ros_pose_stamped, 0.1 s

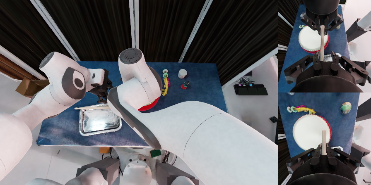R 453 47 211, 2 -1 -100, -100 -6 -2, 14. L 432 157 229, 2 -49 -87, -100 -6 1, 45. Camera 193 5 873, 38 3 -93, 8 -100 0
right_pose: {position: {x: 0.4526, y: 0.0473, z: 0.2110}, orientation: {x: -0.728, y: 0.686, z: -0.011, w: 0.001}}
right_gripper: {position: 0.0138}
left_pose: {position: {x: 0.4316, y: 0.1567, z: 0.2287}, orientation: {x: 0.704, y: -0.663, z: 0.180, w: 0.179}}
left_gripper: {position: 0.0448}

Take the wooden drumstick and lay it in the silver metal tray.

right_pose: {position: {x: 0.4402, y: 0.0448, z: 0.2161}, orientation: {x: -0.726, y: 0.687, z: -0.001, w: 0.000}}
right_gripper: {position: 0.0003}
left_pose: {position: {x: 0.4353, y: 0.1492, z: 0.2129}, orientation: {x: 0.702, y: -0.664, z: 0.186, w: 0.181}}
